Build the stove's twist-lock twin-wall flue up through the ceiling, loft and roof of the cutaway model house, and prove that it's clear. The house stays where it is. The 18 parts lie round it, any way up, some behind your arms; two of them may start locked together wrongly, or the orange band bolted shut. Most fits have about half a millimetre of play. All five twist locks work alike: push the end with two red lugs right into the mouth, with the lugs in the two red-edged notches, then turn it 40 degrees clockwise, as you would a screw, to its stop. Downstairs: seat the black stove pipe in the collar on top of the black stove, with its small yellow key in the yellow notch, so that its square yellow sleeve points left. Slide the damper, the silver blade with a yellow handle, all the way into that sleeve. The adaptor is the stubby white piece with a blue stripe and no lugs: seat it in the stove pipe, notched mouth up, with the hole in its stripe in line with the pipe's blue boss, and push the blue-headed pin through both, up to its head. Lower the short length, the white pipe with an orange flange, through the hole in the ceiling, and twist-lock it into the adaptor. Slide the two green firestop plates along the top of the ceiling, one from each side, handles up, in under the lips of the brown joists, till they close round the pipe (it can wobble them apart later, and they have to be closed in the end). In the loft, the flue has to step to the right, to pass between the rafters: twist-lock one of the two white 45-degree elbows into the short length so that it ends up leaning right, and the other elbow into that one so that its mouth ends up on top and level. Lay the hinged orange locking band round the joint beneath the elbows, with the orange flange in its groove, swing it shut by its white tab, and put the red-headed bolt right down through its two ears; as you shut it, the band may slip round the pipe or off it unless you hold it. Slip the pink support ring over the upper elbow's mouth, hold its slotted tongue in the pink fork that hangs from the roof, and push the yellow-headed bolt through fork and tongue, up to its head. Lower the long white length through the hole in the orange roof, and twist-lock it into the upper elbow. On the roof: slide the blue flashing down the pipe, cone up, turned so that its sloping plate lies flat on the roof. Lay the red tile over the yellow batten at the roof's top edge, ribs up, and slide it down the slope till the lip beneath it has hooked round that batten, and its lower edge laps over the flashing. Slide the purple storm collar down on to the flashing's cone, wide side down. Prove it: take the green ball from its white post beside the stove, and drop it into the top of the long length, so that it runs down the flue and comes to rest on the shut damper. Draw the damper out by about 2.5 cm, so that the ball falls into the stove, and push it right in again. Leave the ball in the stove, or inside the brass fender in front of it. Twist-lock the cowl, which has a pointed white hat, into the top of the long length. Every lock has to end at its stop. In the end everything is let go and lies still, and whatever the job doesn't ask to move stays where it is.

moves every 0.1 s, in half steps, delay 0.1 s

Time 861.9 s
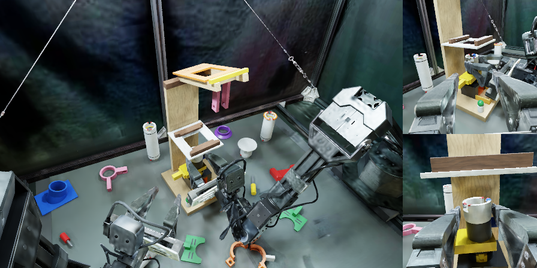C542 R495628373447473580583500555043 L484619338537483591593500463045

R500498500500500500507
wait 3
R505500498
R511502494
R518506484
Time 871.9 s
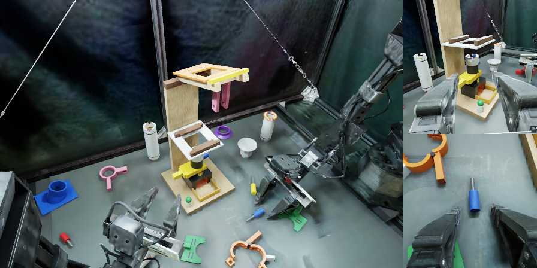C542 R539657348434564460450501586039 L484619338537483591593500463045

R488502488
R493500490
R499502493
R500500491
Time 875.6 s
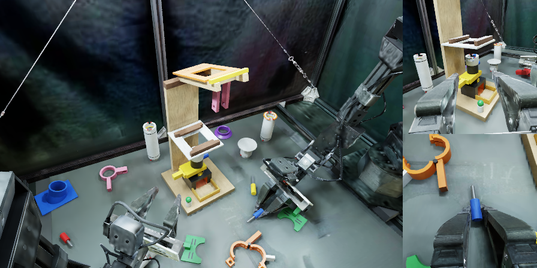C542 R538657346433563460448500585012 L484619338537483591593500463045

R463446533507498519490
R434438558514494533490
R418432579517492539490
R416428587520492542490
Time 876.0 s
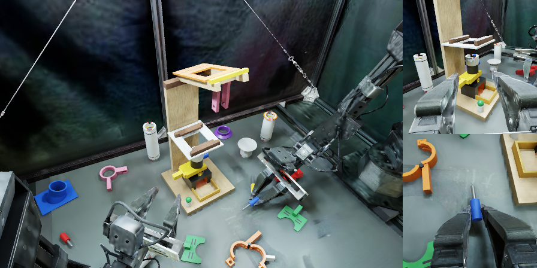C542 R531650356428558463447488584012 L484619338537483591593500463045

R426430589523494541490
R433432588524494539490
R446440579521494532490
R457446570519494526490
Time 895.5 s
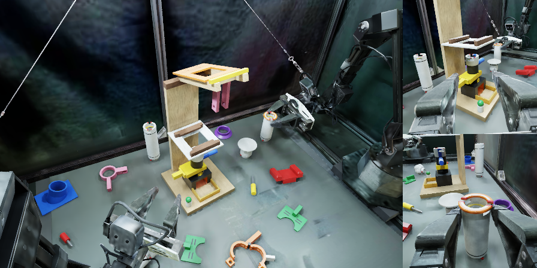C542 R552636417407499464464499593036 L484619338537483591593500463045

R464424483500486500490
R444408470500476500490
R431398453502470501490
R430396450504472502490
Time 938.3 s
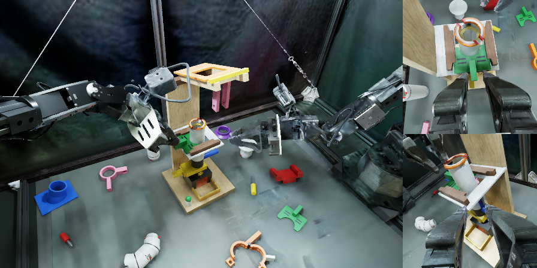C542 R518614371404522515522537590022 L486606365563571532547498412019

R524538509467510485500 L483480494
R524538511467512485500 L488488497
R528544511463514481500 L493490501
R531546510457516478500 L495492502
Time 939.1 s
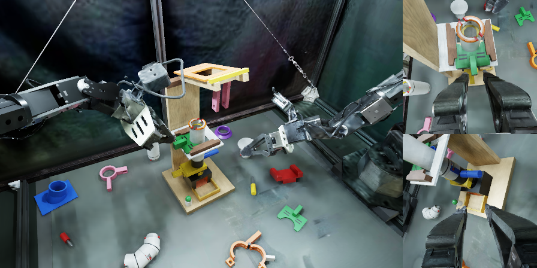C542 R528628371415551511548569554022 L484604365563571533548498412019

R548552496449526472500
R548548491449528472500
R553548491449530472500
R552544487447530471500
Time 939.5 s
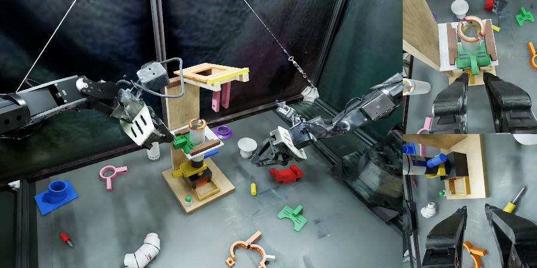C542 R536635369426567505566572522022 L484604365563570533548498412019

R554542483450530470500
R556540479450530470500
R555534477450532470500
R556532473451532469500
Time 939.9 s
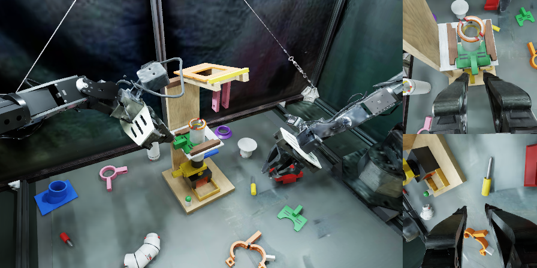C542 R544641365437578494578562486022 L484604365563570533548498412019

R557528471453532468500
R556524469456530467500
R557522467456530467500
R557520467457530465500
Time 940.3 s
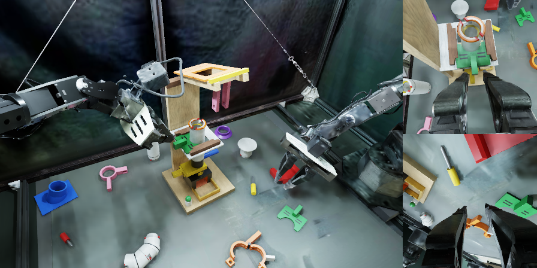C542 R553644359450584481581538456022 L484604365563570533548498412019

R558514465455532464500
R557510462455534464500
R548506467462528467500
R541506473470522473500
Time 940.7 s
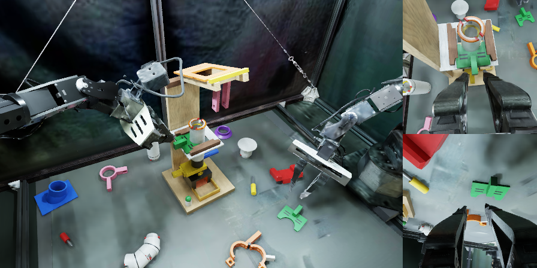C542 R562645353462586467575509435022 L484604365563570533548498412019

R526506486483512484500
R518508495492506490500
R509508500497504492500
R508508502498504495500
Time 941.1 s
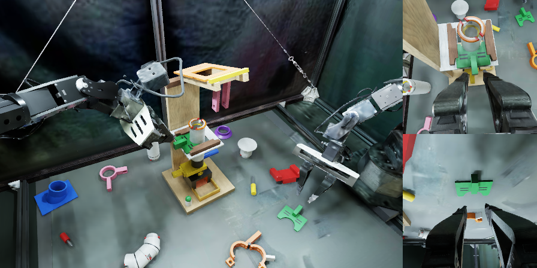C542 R564645351465586463572500431022 L484604365563570533548498412019

R508508502498502495500
R508508502
R505508503
R504506502
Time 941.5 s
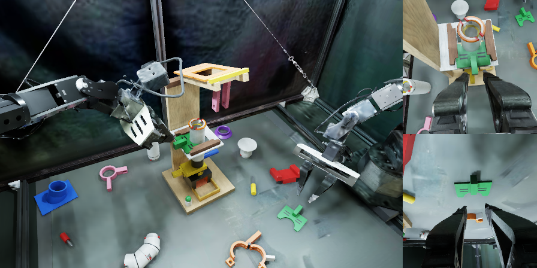C542 R565645351465586463572499430022 L484604365563570533548498412019

R503504499
hold
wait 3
R494516495
R492530490502500501500
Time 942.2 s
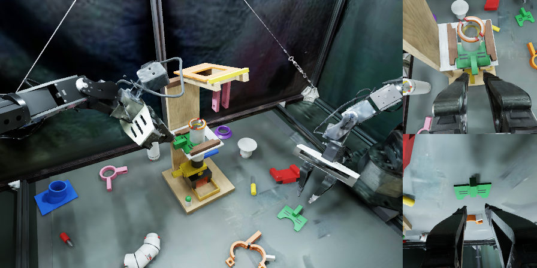C542 R565646351466586463572498430022 L484604365563570533548498412019

R491536487
R491530485
R493522486502500501500
R496518489
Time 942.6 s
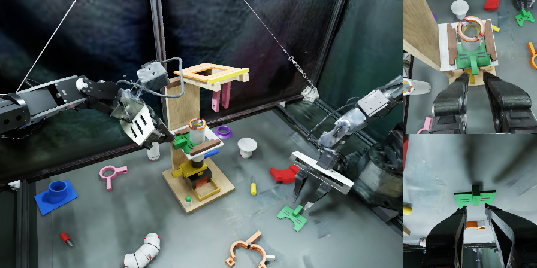C542 R563652350466587464571499430022 L484604365563570533548498412019

R496516489
R498516490
R496514489
R496514489
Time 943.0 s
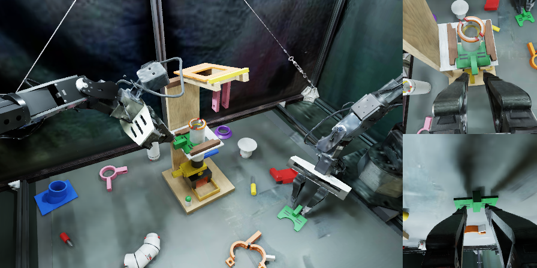C542 R562655349465587464571499430022 L484604365563570533548498412019

R498510490
R497504492
R499500493
R500498496
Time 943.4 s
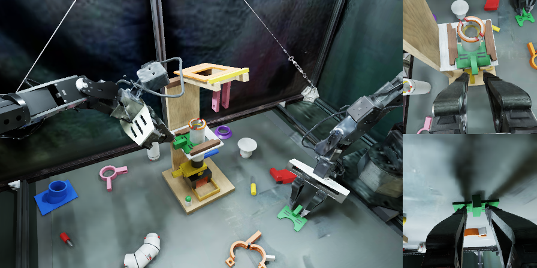C542 R561656348465587464570499429022 L484604365563570533548498412019

R499498497
R498498495
R500498496
R500498496
hold
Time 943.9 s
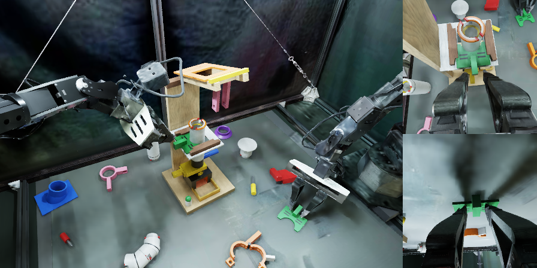C542 R562656348466587464571499430022 L484604365563570533548498412019

hold
hold
hold
hold
R498500499500500500478
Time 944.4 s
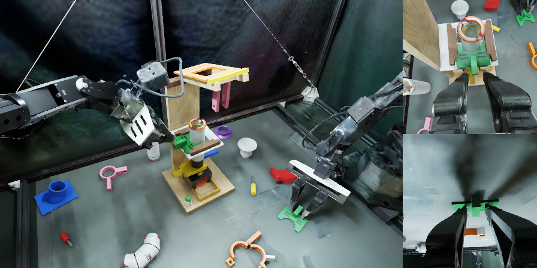C542 R562656347466587464572499430022 L484604365563570533548498412019

R497500501500500500478
R497500501500500500490
R497498503500500500491
R497498503500500500491
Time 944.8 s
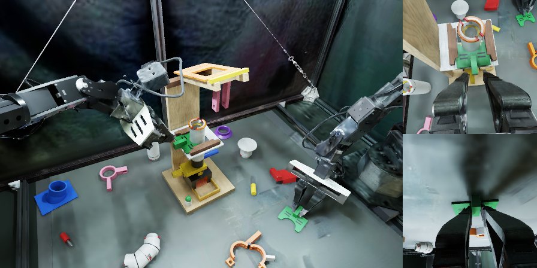C542 R562656347466587464572499431009 L484604365563570533548498412019

R498500504500502500491
hold
hold
hold
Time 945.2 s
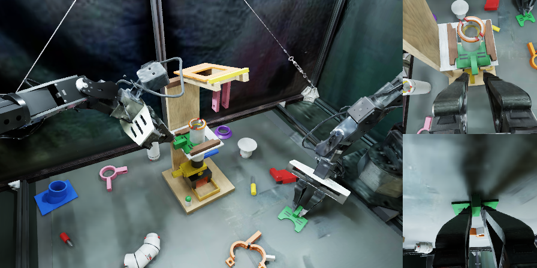C542 R562656347466587464572499431009 L484604365563570533548498412019

hold
R497480501
R493460501
R456440515496506505491
R423430528492508507491
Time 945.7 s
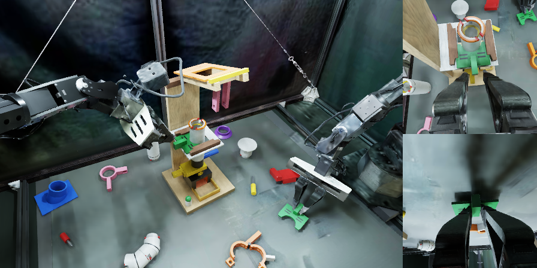C542 R560651348465586463570498429009 L484604365563570533548498412019

R404424546490514507491
R402420556490514507491
R408420566496512505491
R412420572497512503491
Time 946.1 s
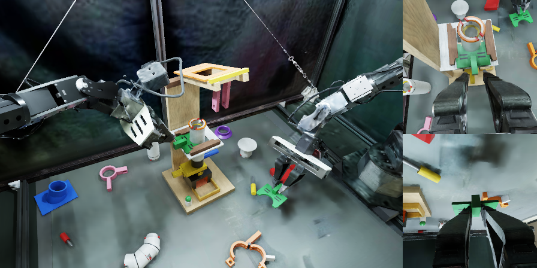C542 R543638357459583462564496423009 L484604365563570533548498412019

R421424576500510500491
R426426580503510499491
R442438568503508497491
R454448558504508500491
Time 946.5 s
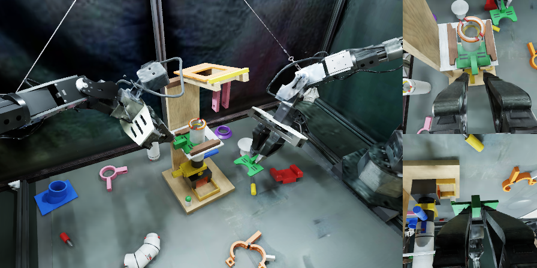C542 R531626370458584465559496419009 L484604365563570533548498412019

R467460544504506500491
R472466538504506500491
R477470531
R479470532503504499491
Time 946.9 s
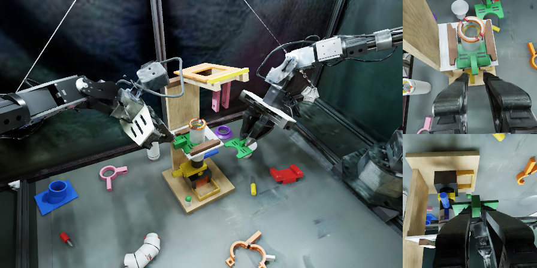C542 R526621377458585468557497418009 L484604365563570533548498412019

R480472530503506499491
R482474529503506499491
R485476524
R485474524504504502491
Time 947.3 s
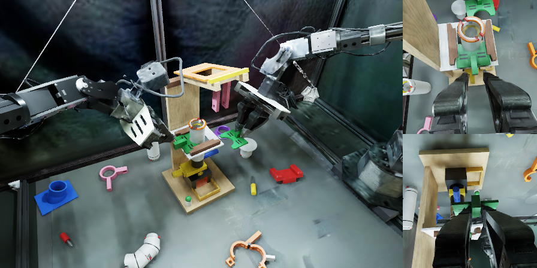C542 R524618381459586470555497416009 L484604365563570533548498412019

R486476522
R486478520
R486480520504504502491
R487478523504506502491
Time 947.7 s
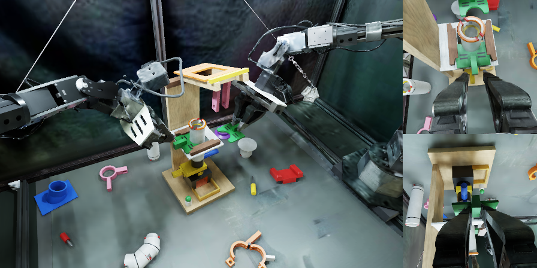C542 R522616384459587472554498416009 L484604365563570533548498412019

R484482510
R481486502
R479488493
R476488489
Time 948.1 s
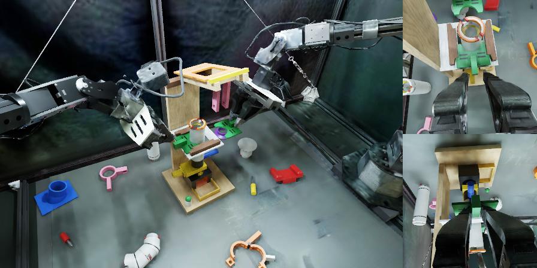C542 R520615386459587474551498414009 L484604365563570533548498412019

R482490487
R489488491
R492486494
R492486494
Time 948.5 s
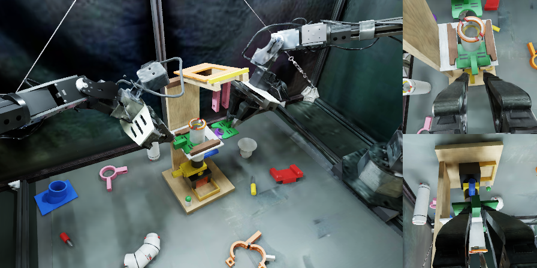C542 R519615386459587474551498414009 L484604365563570533548498412019

R494488493
R494490493
R494490495
R495490496
R498494499
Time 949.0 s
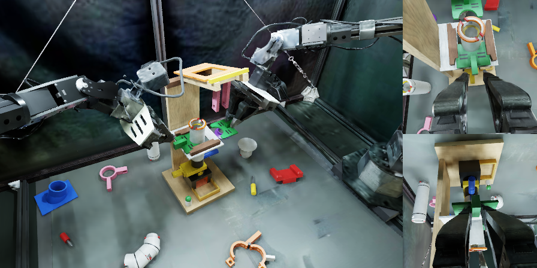C542 R518614385458587474552499414009 L484604365563570533548498412019

hold
hold
hold
hold
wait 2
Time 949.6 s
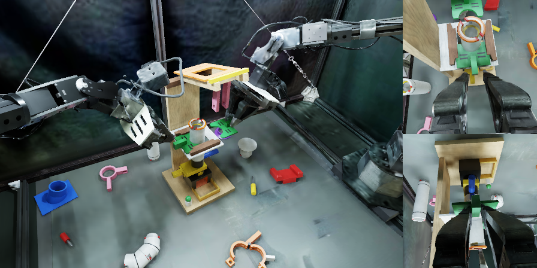C542 R518613385458587474552499414009 L484604365563570533548498412019

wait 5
R499502497
R498502499
R495502496
R495504497
R492502498
R493504497
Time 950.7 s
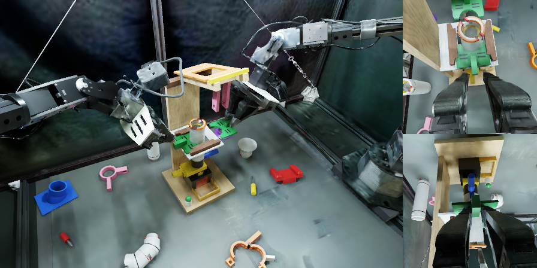C542 R517613384458587474552499414009 L484604365563570533548498412019

R496506498
R496508500
R497508501
R497508501
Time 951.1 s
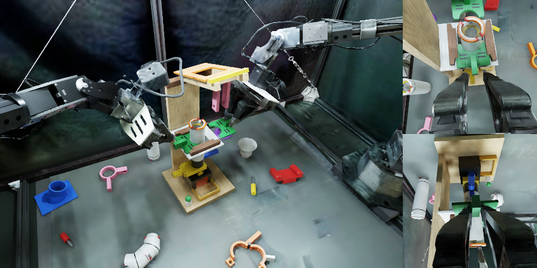C542 R517613384457587474552500414009 L484604365563570533548498412019

R497506501
hold
hold
hold
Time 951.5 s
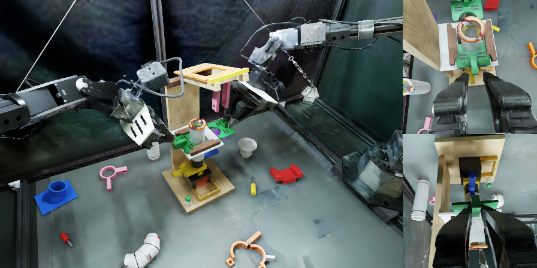C542 R517614384458587474552499414009 L484604365563570533548498412019

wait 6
R498498499
R496500498
R497502497
R494500493
R492500494
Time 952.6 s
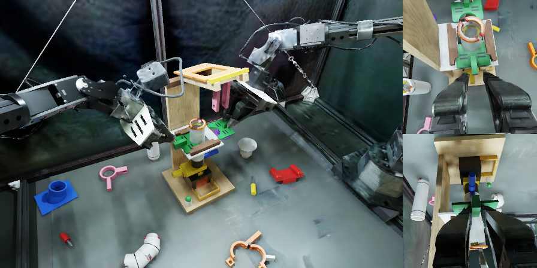C542 R516614384458587474552499414009 L484604365563570533548498412019

R488498492
R486500492
R486500492
R484498491
